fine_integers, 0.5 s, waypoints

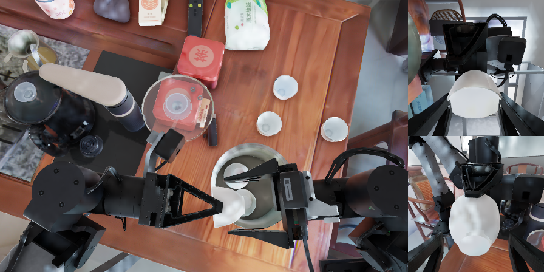R 167 -11 219, -1 100 -5, 100 1 -5, 72. L 168 25 233, -17 -99 0, 1 -1 100, 54. Camera 173 38 630, 24 -2 -97, -6 -100 1
16660,-1097,21915,-12592,-12170,-11444,7155,16846,2482,23294,15720,-1239,-1373,5353

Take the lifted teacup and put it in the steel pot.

16924,-623,23089,-12219,-12232,-11826,7234,16846,2482,23316,15713,-1249,-1362,4714
